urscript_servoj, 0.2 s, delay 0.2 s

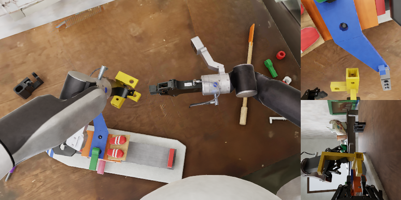R joints 8 54 -35 -86 118 42 27, 404 -131 114, 38 92 -12, -3 -11 -99, 21. L joints -105 15 124 -89 60 -32 -11, 449 -47 135, 21 -40 -89, 80 59 -8, 12. Camera 154 5 979, 25 -12 -96, -44 -90 0
servoj([0.1401, 0.9436, -0.6049, -1.5076, 2.0538, 0.7348, 0.4630]) # right
rq_move(178) # right
servoj([-1.8386, 0.2696, 2.1579, -1.5540, 1.0439, -0.5566, -0.1837]) # left
rq_move(212) # left

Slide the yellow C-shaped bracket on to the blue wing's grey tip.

servoj([0.1984, 1.1021, -0.5574, -1.6094, 2.0183, 0.7615, 0.3713]) # right
rq_move(176) # right
servoj([-1.8838, 0.2768, 2.1364, -1.5476, 0.9987, -0.5932, -0.1972]) # left
rq_move(255) # left
